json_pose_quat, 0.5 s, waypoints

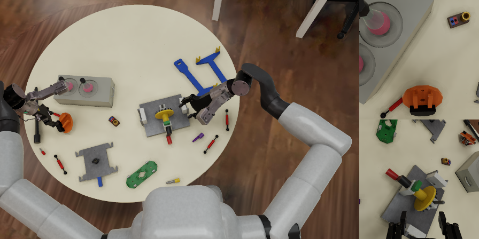R 446 -60 185, -4 73 -69, 65 54 54, 51. L 501 493 122, 6 -12 -99, -91 -42 -1, 47. Camera 63 -4 1176, 33 -2 -94, -11 -99 -2
{"right": {"position": [0.446, -0.060, 0.185], "rotation": [0.152, -0.311, -0.864, -0.365], "gripper": 0.051}, "left": {"position": [0.501, 0.493, 0.122], "rotation": [0.033, 0.841, -0.537, 0.057], "gripper": 0.047}}

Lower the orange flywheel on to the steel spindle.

{"right": {"position": [0.447, -0.061, 0.185], "rotation": [0.153, -0.312, -0.863, -0.366]}, "left": {"position": [0.505, 0.490, 0.089], "rotation": [0.033, 0.842, -0.535, 0.056], "gripper": 0.051}}
